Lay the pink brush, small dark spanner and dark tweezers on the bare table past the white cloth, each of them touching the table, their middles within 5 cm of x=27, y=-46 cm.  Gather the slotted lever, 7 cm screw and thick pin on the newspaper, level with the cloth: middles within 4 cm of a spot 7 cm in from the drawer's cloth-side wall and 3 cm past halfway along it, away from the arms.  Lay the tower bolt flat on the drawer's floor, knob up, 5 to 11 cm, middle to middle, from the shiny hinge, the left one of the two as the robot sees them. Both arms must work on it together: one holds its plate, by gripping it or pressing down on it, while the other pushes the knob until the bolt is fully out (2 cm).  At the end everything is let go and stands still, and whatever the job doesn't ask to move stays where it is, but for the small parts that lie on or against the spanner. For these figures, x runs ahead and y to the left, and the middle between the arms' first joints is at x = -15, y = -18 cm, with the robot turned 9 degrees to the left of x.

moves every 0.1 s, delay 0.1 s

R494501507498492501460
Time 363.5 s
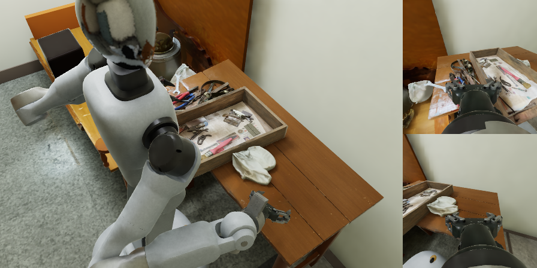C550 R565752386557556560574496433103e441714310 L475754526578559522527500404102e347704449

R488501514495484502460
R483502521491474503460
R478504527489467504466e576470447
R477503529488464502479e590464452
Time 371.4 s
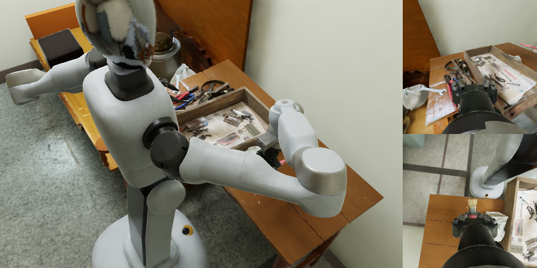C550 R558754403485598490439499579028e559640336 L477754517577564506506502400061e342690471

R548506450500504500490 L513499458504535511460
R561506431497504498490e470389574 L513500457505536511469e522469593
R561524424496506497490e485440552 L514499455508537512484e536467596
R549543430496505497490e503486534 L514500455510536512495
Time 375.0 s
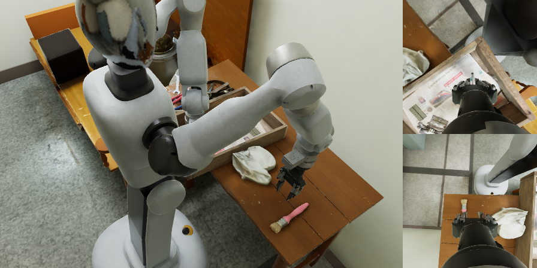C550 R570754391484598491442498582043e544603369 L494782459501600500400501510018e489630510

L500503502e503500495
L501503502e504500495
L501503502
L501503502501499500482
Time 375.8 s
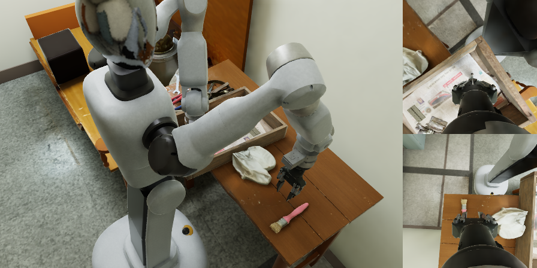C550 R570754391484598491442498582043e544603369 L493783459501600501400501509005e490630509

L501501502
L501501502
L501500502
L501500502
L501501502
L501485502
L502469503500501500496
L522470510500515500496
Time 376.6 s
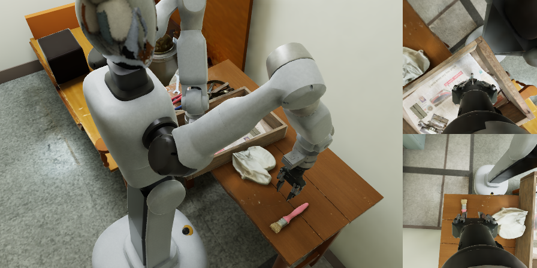C550 R570754391484598491442498582043e544603369 L494777460501600501400501510005e488626508

L541479518500529500496
L557489528501534499496e493491500
L562496531501535499496e497508513
L563500529500535499496
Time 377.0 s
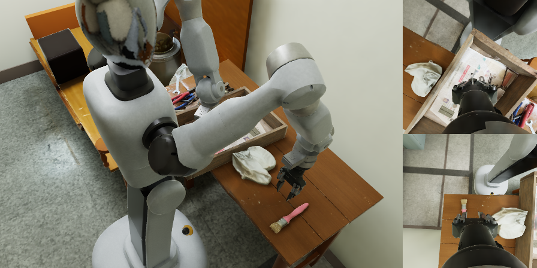C550 R570754391484598491442498582043e544603369 L512772467501600500417501556005e484619506

L564499529501536499496
L552510526501529499496e508529516
L542521522501522499496e508542525
L521525510499510500496
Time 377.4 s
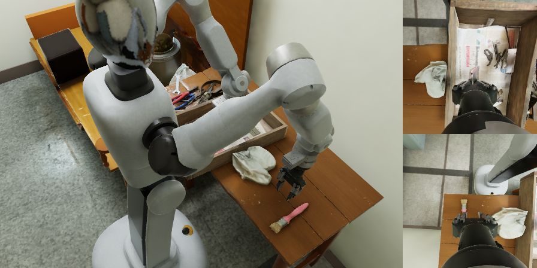C550 R570754391484598491442498582043e544603369 L531777477501600500451501587005e487626509

L510521503
L502512501500500500514e498524517
L500504502501500500507e493522521
L502499501500499500505
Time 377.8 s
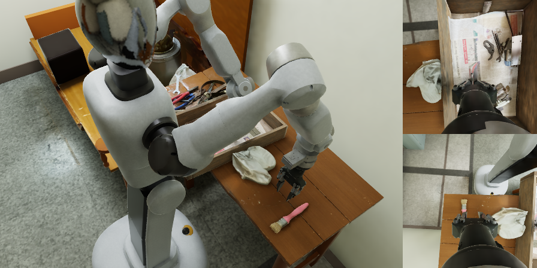C550 R570754391484598491442498582043e544603369 L534782478501600500453501588012e488636514

hold
hold
hold
hold
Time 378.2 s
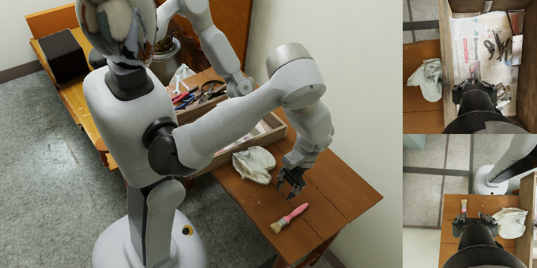C550 R570754391484598491442498582043e544603369 L534782478501600500453501588012e486637517

L498486501500499500500
L497471501
L475473500500488499524e473489522
L451484499500477500524e465496531
L431496495499473502518
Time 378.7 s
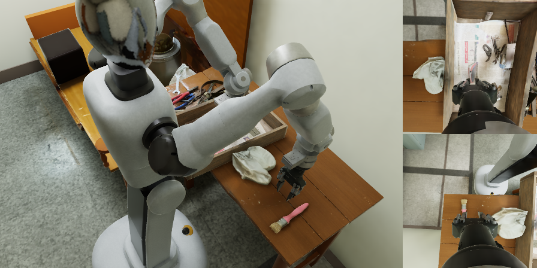C550 R570754391484598491442498582043e544603369 L525773479502600501437501577031e478633523

L431498494499473501505
L435502496499476501500
L441504497499478501500
L464511497500487500500
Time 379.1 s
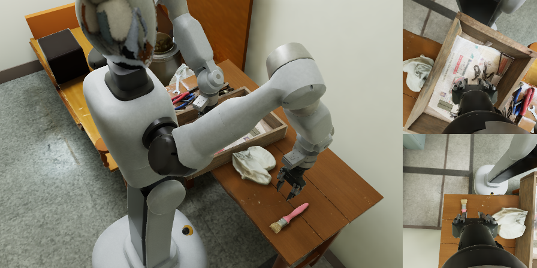C550 R570754391484598491442498582043e544603369 L502773479502600501412501548036e467635532

L482518497500496501500
L496513498
L500505500
hold
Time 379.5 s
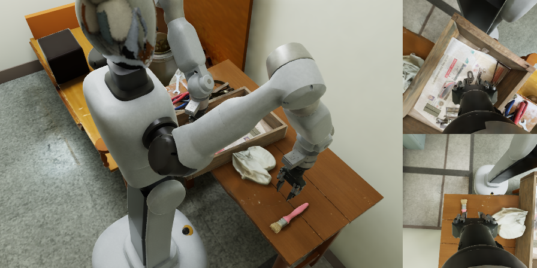C550 R570754391484598491442498582043e544603369 L497778478501600501411500545036e466638534

hold
hold
L502503500
L503507499
L503508499
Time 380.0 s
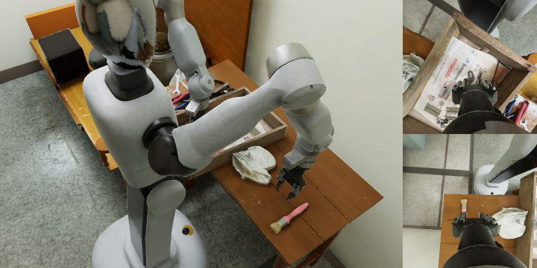C550 R570754391484598491442498582043e544603369 L498779478501600501411500545036e467639534

L501508500
L501507500
L499507500
L500504501
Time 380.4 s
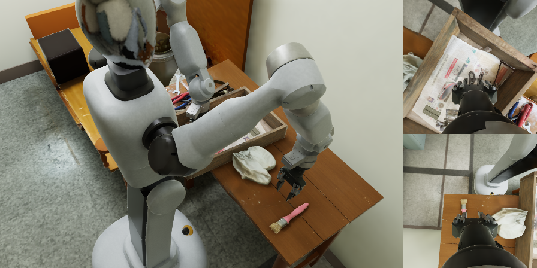C550 R570754391484598491442498582043e544603369 L498782477501600501411501545036e468641534

L499503501
L500502500500500499464
L499502500500500500464e503494496
L499501500499500500471e503493496
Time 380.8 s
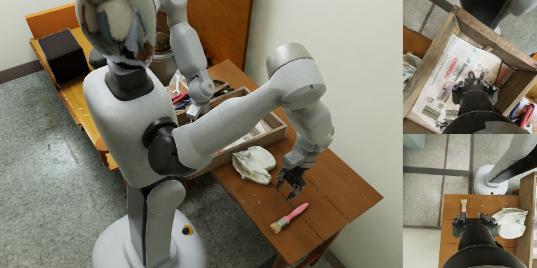C550 R570754391484598491442498582043e544603369 L499782478502600501411501545030e469641533

L499501500500500500471
L498501501500500500471
L498501500
hold
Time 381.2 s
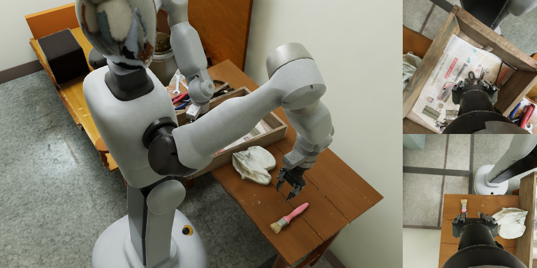C550 R570754391484598491442498582043e544603369 L499782478502600501411502545030e469638532

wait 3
L500484500
L502468500500502501490
L530471495500514500490
L554484491500525500490
L572493493500529498490
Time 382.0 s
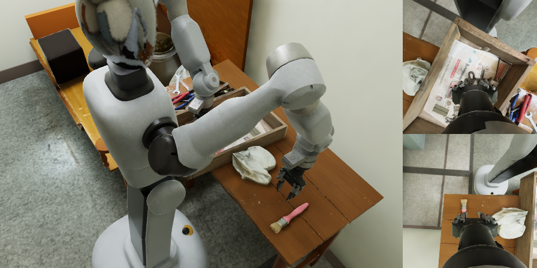C550 R570754391484598491442498582043e544603369 L508773475500600500421500562030e472633528

L575497494500529498490
L565508495501525499490
L556516496501521499490e527531488
L530522499500510500490e514536501
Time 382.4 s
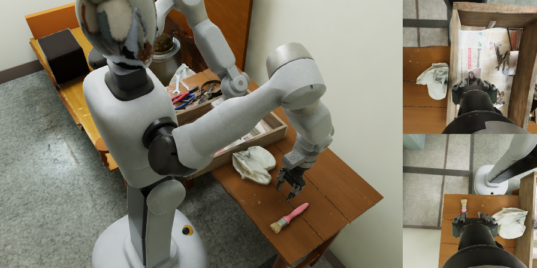C550 R570754391484598491442498582043e544603369 L533776472501600500452501588030e484636519

L511523501
L500514501500499500514
L501504501500500500507
L501500500500500500505e496509507
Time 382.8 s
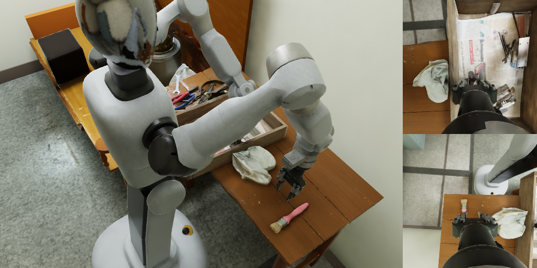C550 R570754391484598491442498582043e544603369 L535782472501600499452501588037e487645519

Le496509507
hold
hold
hold
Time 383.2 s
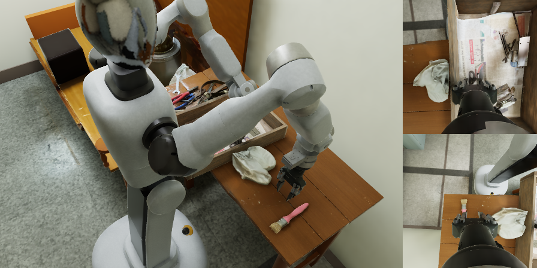C550 R570754391484598491442498582043e544603369 L536782472502600499452501588037e487646521

hold
hold
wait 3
L498485501
L496470501
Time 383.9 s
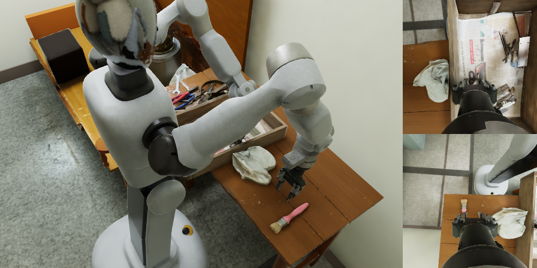C550 R570754391484598491442498582043e544603369 L535780472501600499452501588037e484645522

L474473502500496500478
L450486504500493500478e468491525
L432497504500491501484e463498529
L430499502499491501500
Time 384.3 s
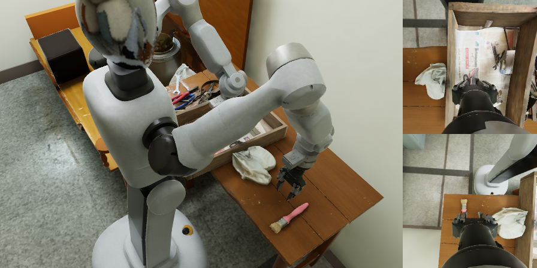C550 R570754391484598491442498582043e544603369 L521772475503600500443501582015e474640529

L428500502499492502500
L429500503499491501500
L436502502499492501500
L441504501499493501500
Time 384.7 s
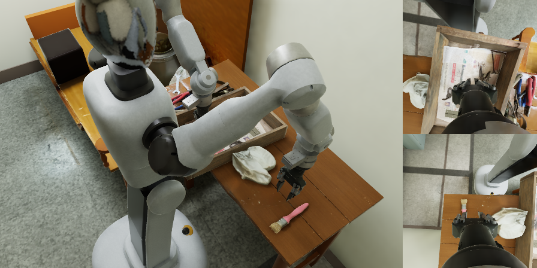C550 R570754391484598491442498582043e544603369 L494773478502600500432501573015e461640538

L465512500500496501500
L483518498
L497512499
L499504500
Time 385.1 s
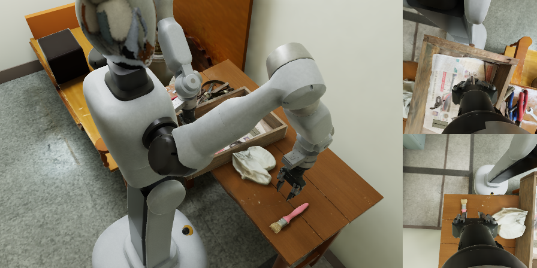C550 R570754391484598491442498582043e544603369 L485778478501600500429500571015e456642540

hold
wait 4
L499505501499499500500
L499509501
L498511502
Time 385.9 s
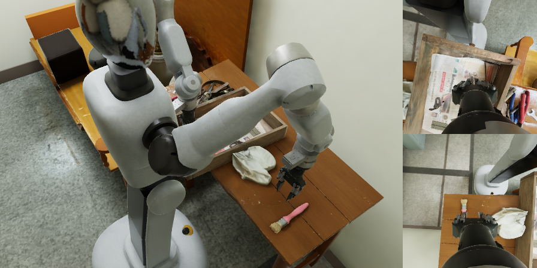C550 R570754391484598491442498582043e544603369 L485779478501600500429501570015e457644540

L499511501
L499508501
L500505500
L500502500500500500486
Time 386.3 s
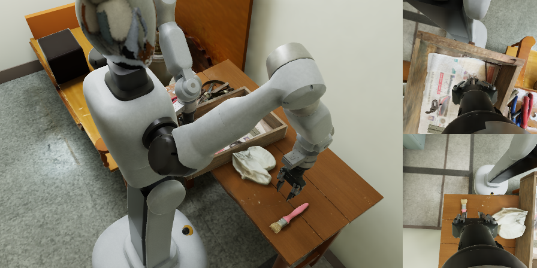C550 R570754391484598491442498582043e544603369 L485783478501600500429501570015e458646541

L500501500500500500486
L500501500500500500492
L500501501500500500493
L500501501500500500493
hold
L500487501
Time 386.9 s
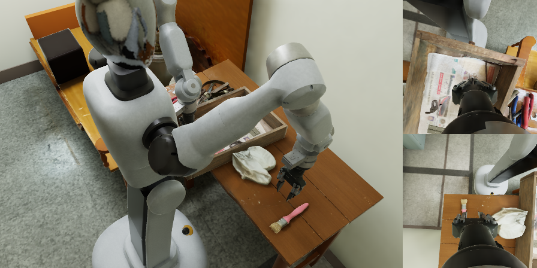C550 R570754391484598491442498582043e544603369 L485783478501600500429501570008e457645540

L501473501
L522471499500504499493
L542478497500509499493
L559489500501511499493
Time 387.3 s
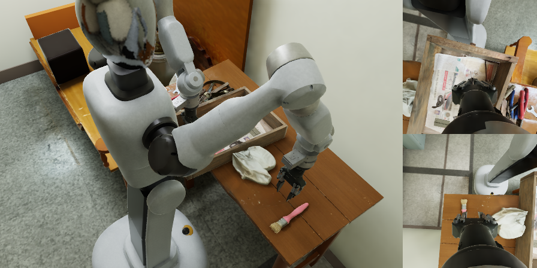C550 R570754391484598491442498582043e544603369 L492773477501600499433501574008e459640538

L565496502501512499493
L567500503501512499493
L567500503501511499493
L553511503501508499493
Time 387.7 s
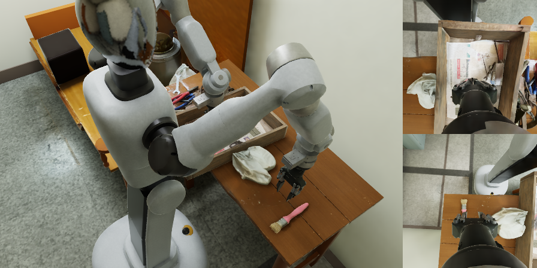C550 R570754391484598491442498582043e544603369 L517773476501600499448501586008e471640532

L540522504501506499493
L518525502
L507521503
L500512502500499501514e501513503
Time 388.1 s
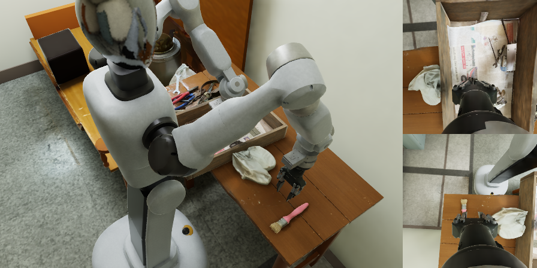C550 R570754391484598491442498582043e544603369 L527781477502600500453501588008e479645527

L499504501500500501507e498508504
L501499501500500500505
hold
hold
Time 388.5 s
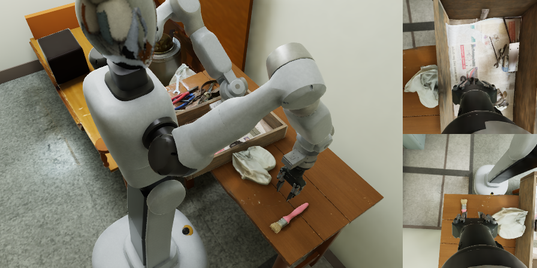C550 R570754391484598491442498582043e544603369 L527782477501600500453501588015e479647528

hold
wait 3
R492500511 L498485503
R485500522501501500500 L497471506
R474500535502500501500 L496456515495499496536
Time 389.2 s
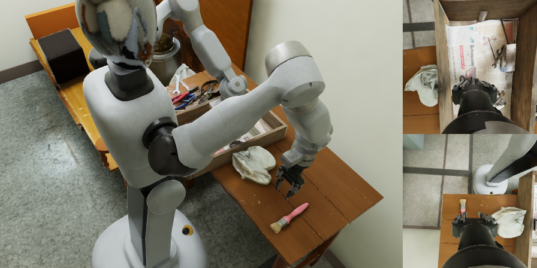C550 R568754396484598492443498582043e543602373 L527776479501600500452501588015e472645531

R467501542503500502500 L492450524491497493536
R462501550503499502500 L489455539483493486526
R460501551503500502500e503505512 L486463545477491481508
R459501553503499502500e509509504 L479470554474488481500
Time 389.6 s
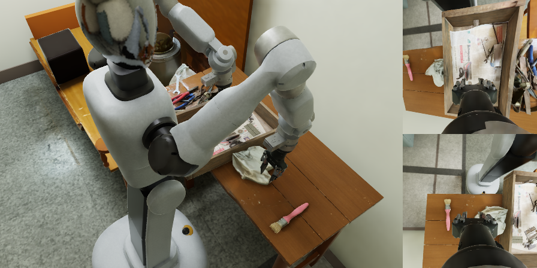C550 R554754415483598496444494583043e541602382 L524758495521595478448530580050e439643542

R458501555505500503500 L483470550472489480500
R459501555504500503500 L486473553474489480500
R460501552503499502500e512516514 L488474555476488481500
R462500554504499502500e519522507 L491480543481491486500
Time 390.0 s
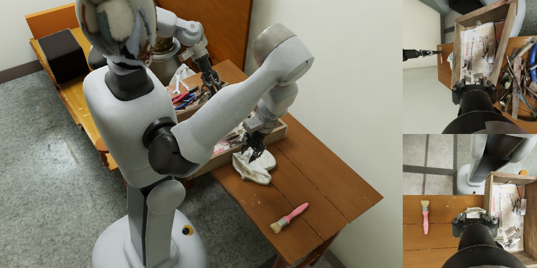C550 R538755436480598501445488583043e543605389 L518745514551570450454571553050e400653545

R459499558505501503500 L493487535487493490500
R461500557504500502500 L494491523493496494500
R461501555504499502500e514527521 L494498518496497497500
R462500555504500502500e521535516 L499497506498499498500e508487500
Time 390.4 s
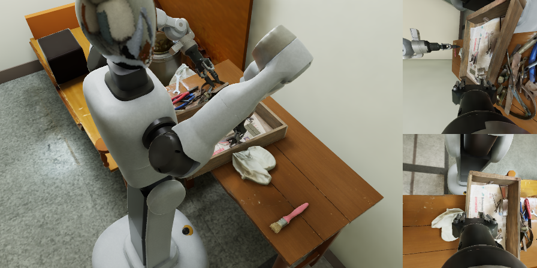C550 R523755459478597507446482582043e546612398 L516740523562556445459583539050e396648543

R458499557505501504500 L499501503
R459499558505500502500
R461501556504500501500e505535531 Le514483500
R462508554504501502500e518558525 Le518477499
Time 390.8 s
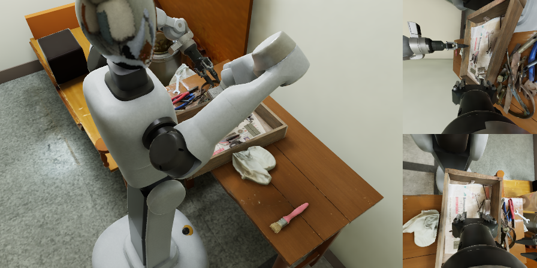C550 R507755481476596512447476581043e550627408 L516741524562556445459583538050e398645543

R459515553504502504500
R466527537502501503500
R472536524501501503500e512590510 Le519480498
R482532511e506567503 Le524474498
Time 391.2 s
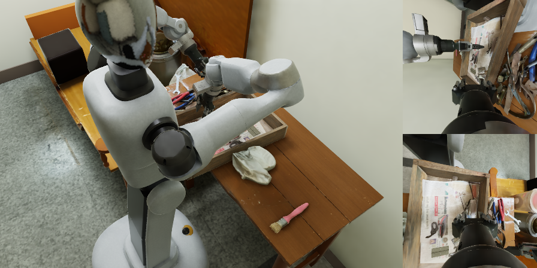C550 R495765496475595516448472581043e556652415 L516741524562556445459583538050e402640543

R486522505500501503500
R496510503
R499504501 Le511489498
Le511489499
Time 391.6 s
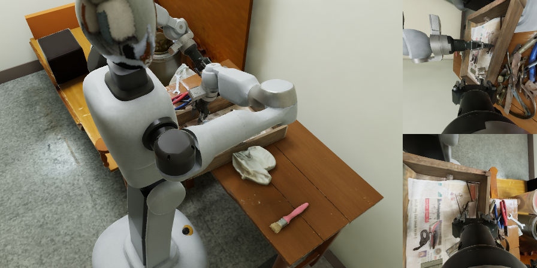C550 R492771498472595517449471581043e557667416 L516741524562556445459583539050e406636543

hold
hold
hold
hold
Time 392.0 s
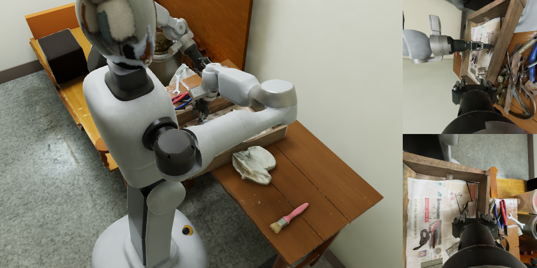C550 R492771498472595517449471581043e557667416 L516741524562557445459582539050e408634542

hold
hold
hold
R497508499
R494515499500499500500
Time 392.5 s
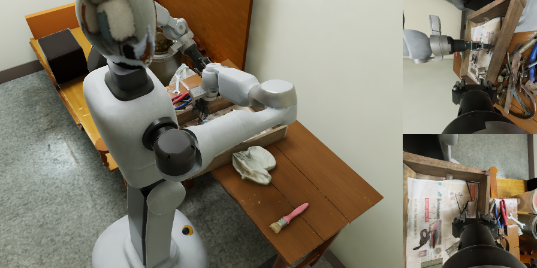C550 R492772498473595517449471581043e556670416 L516741524562556445459583539050e408634542

R492518499
R493516502
R496509501500500501460
R498503500500500501460
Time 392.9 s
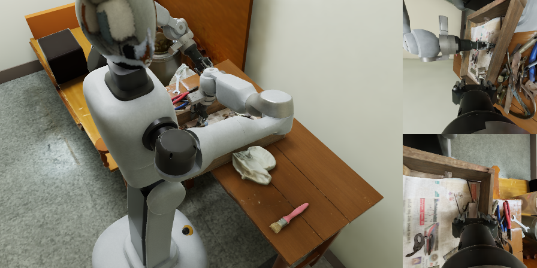C550 R489778498472595516448471581033e556678415 L516741524562556445459583539050e408634542

R500499501500500500468
R500499501500500500469
R499499501500500500469
R499499500500500500469
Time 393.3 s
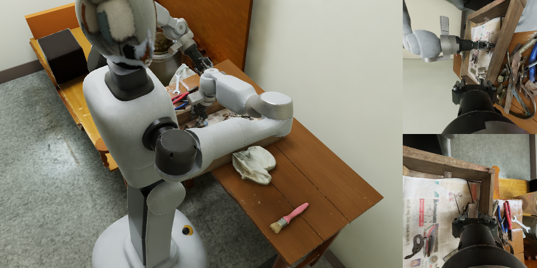C550 R490778498472595516448471581032e556678415 L516741524562556445459583539050e408634542

R499500500
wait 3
R504487498
R507475496
R513460495502500500490e511463489 Le516487498
R515454493502500501490e513457483 Le520483497
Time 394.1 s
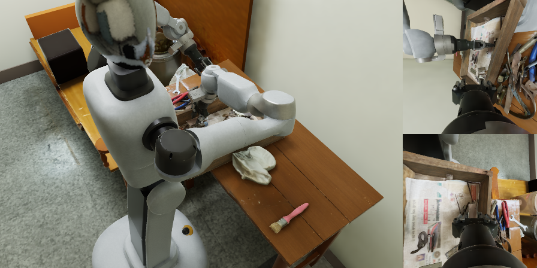C550 R491769496471594516449471581032e559675409 L516740524562556445460583539050e409633542

R527454492514499508490 L498502501
R532458491526499517490 L499501501
R537470485528500521490 L503499493496500497500e515497500
R529477486529499522490e513510411 L506497486493501493500e517503503
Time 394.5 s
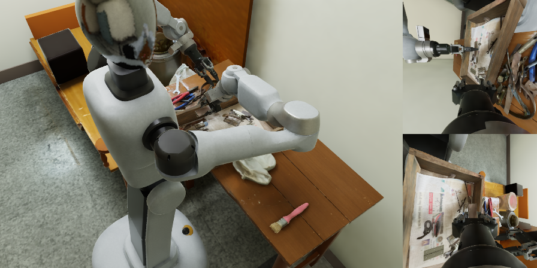C550 R503752495454578543456438565032e567670385 L517740523563554444461584537050e413632542

R528481488529500523490e502511428 L507499477489501489500
R532483486528500522490 L512496472486501485500
R535486488528501522490 L513496466483502483500
R534486490528501522490e494526482 L516494463482502481500e529540512
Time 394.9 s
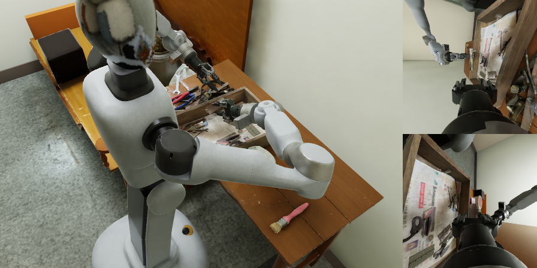C550 R513743491433534566480406528032e569678361 L521738511570529434480596520050e417642546

R532487492525501520490e500507509 L513497466483502483500e534537509
R530489491524499518490 L510498469486503486500
R524494493518499513490 L508498478490502489500
R518500496511500509490e501501525 L506499483493501492500
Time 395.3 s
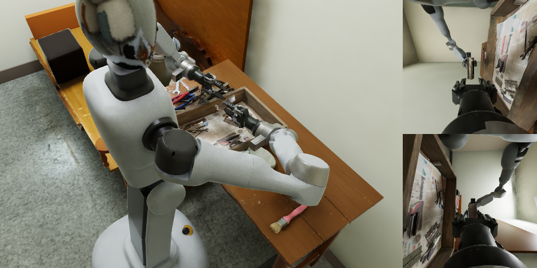C550 R523736488429494571505400496032e568683362 L525736500572500430501600500050e426656549

R510501498506500505490e501497520 L504499489495501495500e508517501
R507500499504500503490 L503499490496502496500e504514501
R505499499 L502499495498501497500
R502500500e501497504 L500500496
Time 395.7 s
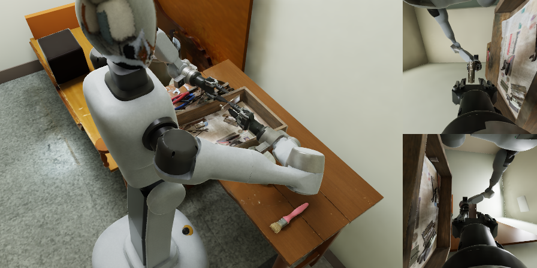C550 R526736487430485570510401489032e568684368 L526737498571493430506600496050e428661549

Re501495504 L500498496
L500499496
R501498500 L500499496
R501498500 L500499496
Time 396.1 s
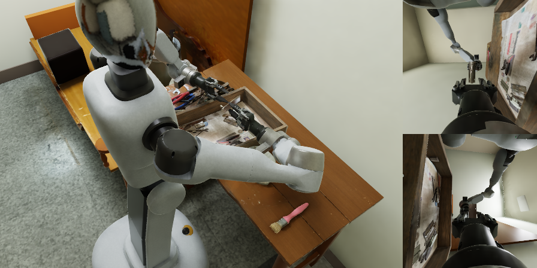C550 R526737487430485570510401489032e568684369 L527736497571492430506600496050e428662549

L500500497
hold
hold
hold
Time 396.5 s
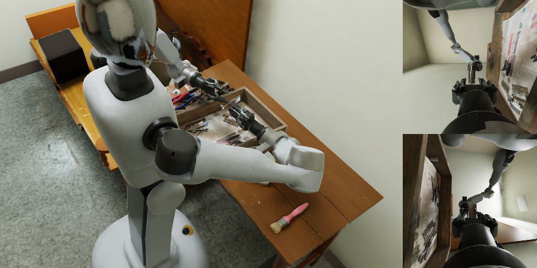C550 R526736487430485570511401489032e568683369 L527736497571492430507600495050e430662549

hold
L507498494
L514497489501500499500
L515496486
L513497487501500499500
L511499488
